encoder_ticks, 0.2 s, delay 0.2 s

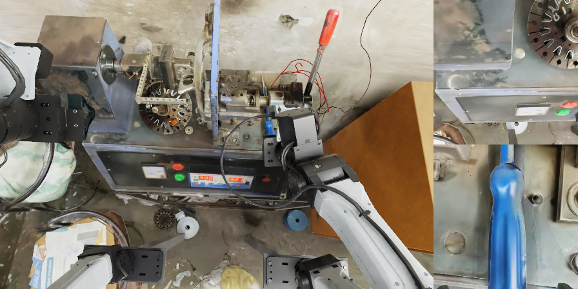R joints 19 77 46 -29 5 10, 311 -142 87, 50 7 -86, 13 -99 -1, 47. L joints 12 77 99 -84 6 11, 279 271 305, 48 -1 -88, 0 -100 1, 98. Camera 117 -1 710, 28 1 -96, 5 -100 0
2262,2925,2573,1717,2109,2160,47,2184,2928,3175,1097,2117,2170,98

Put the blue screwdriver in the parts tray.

2262,2956,2559,1767,2120,2165,46,2184,2928,3175,1097,2117,2170,98
